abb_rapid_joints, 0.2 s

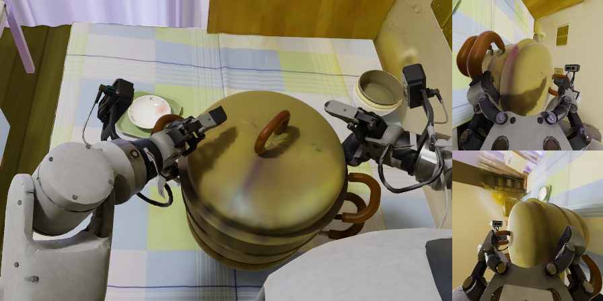R joints -87 -85 84 -133 -31 35 63, 400 -53 303, 64 69 -35, 2 -47 -88, 121. L joints 94 -71 -102 -134 12 32 -65, 382 163 298, 62 -65 -45, 6 -53 85, 121. Camera -4 200 852, 54 -12 -83, -7 -99 10
T_ROB_R: MoveAbsJ [-87.4,-85.2,84.3,-133.3,-30.7,34.6,63.1], vmax, fine, tool0;
T_ROB_R: g_MoveTo 120.6;
T_ROB_L: MoveAbsJ [94.1,-71.5,-101.9,-133.8,11.8,31.7,-65.3], vmax, fine, tool0;
T_ROB_L: g_MoveTo 120.6;

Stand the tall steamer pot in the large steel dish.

T_ROB_R: MoveAbsJ [-87.6,-85.9,83.4,-133.4,-29.7,34.0,63.5], vmax, fine, tool0;
T_ROB_L: MoveAbsJ [94.0,-72.1,-100.8,-134.0,10.9,31.1,-65.6], vmax, fine, tool0;
T_ROB_L: g_MoveTo 120.5;
